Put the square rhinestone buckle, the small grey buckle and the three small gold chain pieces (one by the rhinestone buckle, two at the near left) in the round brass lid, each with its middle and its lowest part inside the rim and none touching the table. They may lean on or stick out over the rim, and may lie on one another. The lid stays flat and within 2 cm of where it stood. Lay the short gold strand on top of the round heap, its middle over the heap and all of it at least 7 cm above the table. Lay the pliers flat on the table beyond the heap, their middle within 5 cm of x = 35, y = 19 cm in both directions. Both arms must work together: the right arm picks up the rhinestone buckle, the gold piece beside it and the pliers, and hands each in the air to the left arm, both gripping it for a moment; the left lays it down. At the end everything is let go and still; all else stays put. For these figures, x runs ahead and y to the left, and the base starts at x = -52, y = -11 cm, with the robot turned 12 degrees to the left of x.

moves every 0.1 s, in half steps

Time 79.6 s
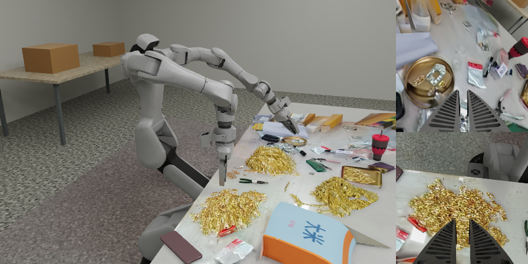C520 R524680596499600501525500597029e454568579 L640687758563578501545465418018e528574797 E500533

L472492389525560517505e517484477
L475492390524562515500e521486469
L464506396524564515500
L465502394523564511500
L472494389520566508505
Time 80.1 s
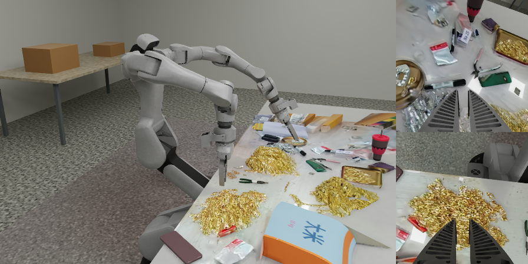C520 R524680596499600501525500597029e454568579 L633685732550586487496487401022e534570788 E500533

L469494388518566509505
L468494390517566505506
L468496390514566504500e522492435
L468514397511556502500e520506436
L460538404510548503500
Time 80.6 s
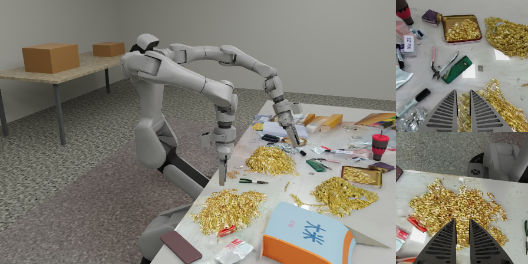C520 R524680596499600501525500597029e454568579 L628683708538589474449497414028e539567773 E500533

L462554420505532502500
L471556436503516501500
L479556459503508501500
L481548471
L488530485
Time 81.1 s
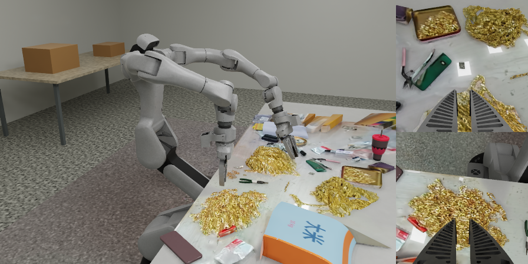C520 R524680596499600501525500597029e454568579 L622695693533590471436499423028e542572762 E500533

L492516496
L497508503
L498506505
L498506505
L498506505
L499506503
L499502503
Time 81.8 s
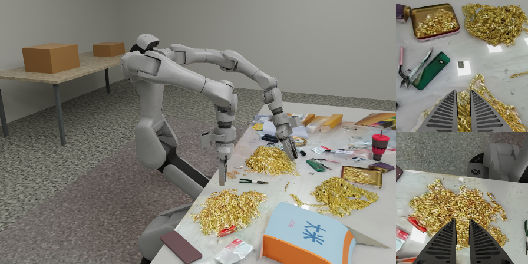C520 R524680596499600501525500597029e455568578 L622696692533590471436499423028e542573761 E500533

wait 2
B506497500
B510496500
B515494500
B518493500
B519493500
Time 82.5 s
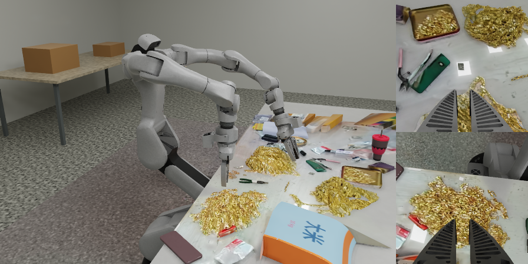C520 R526680594499600501525500597029e456568577 L623696691533590471436499423028e544573760 E500533

B520493500
B520493500
B520493500
B520493500
B520492500
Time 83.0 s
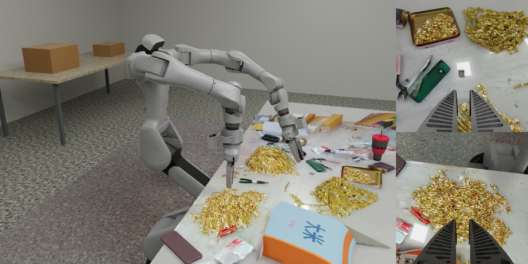C520 R531680590499600501525500597029e462568573 L629696687533590471436499423028e549573756 E500533

B520492500
B520492500
B520493500
B520493500
B520493500
